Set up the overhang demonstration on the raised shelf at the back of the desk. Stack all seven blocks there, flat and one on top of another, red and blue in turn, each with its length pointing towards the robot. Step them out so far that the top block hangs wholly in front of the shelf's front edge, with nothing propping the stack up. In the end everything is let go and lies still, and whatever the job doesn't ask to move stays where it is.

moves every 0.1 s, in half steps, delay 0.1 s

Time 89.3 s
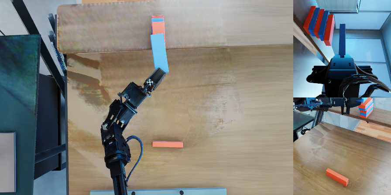C587 R505652272567504574499600495014

R495508511505508499490
R496506510505510499490
R496508510504508498490
R498508511504508498490
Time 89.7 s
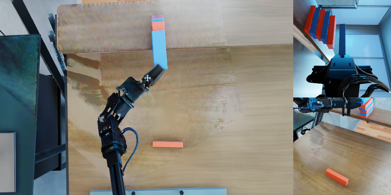C587 R505655275572501570501600498014

R499504506
R498500503
hold
hold
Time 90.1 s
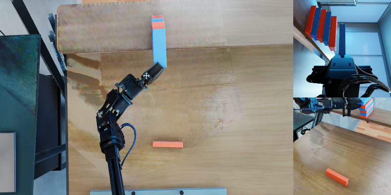C587 R505655275573500569501600499014

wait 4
R499506502
R498512503
R499510502
R499506502
R499504502
R499504502
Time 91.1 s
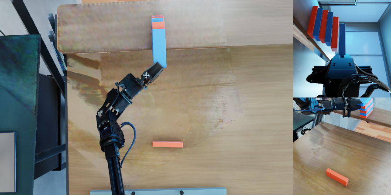C587 R504657276573501568501600499014

hold
hold
hold
R499500502498500499540
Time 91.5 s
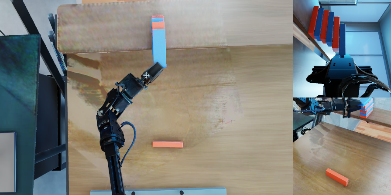C587 R504657276573501568501600499014

R500500500498500499540
R498500499498500499534
R499502497498500499514
R508502475495500497500
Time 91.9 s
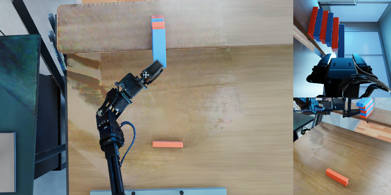C587 R504657276573500569500600499055

R515504453489500495500
R516506439475504494500
R514508436468508495500
R510516438464510494485
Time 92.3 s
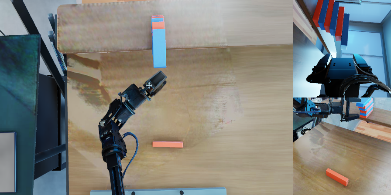C587 R507659266575507566504599485055

R505522442463508496485
R503522445463506496491
R502524447463506496500
R499528448463506496500
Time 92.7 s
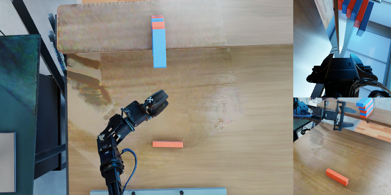C587 R508664255579522557505591458041

R499528448463504496500
R500530451462502498500
R499528452462502498500
R498532454462502498500
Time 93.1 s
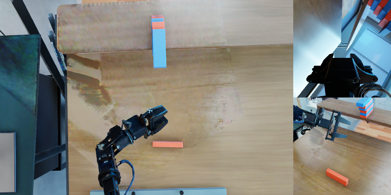C587 R507670246581534547506576435041

R498534457462502498500
R500536458460502497500
R497536458462502498500
R496536460462502498500
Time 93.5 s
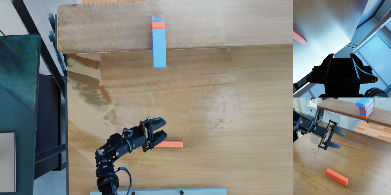C587 R507677238583544535505556417041

R497540458459502498500
R494540464460502501500
R489540472460502501500
R493540477462504500500
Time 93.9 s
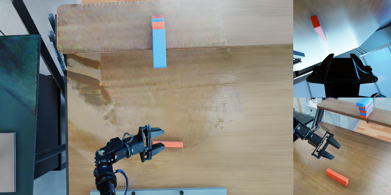C587 R506685230583552520504529405041

R498536480468504502500
R499528486477504503500
R499524490482504503500
R499522495485504502500
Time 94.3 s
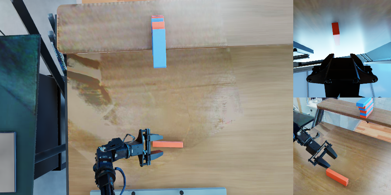C587 R505691227583555508503511401041

R499518497489504503500
R498516496490502501500
R499516497489502503500
R500516496489504503500
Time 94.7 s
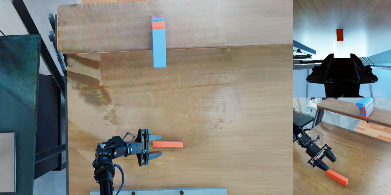C587 R504694226583556503502504400041

R499514497492504502500
R501508498
R503504499
R504502500
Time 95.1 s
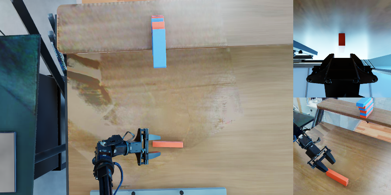C587 R503696226583556501501501400041

hold
hold
hold
hold
hold
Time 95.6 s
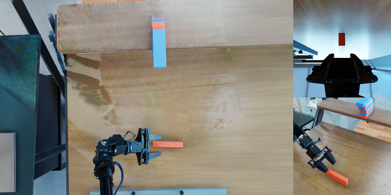C587 R504696226583556500500500400041

hold
R498514503500498500500
R498528508502496501500
R500540504
R499544502
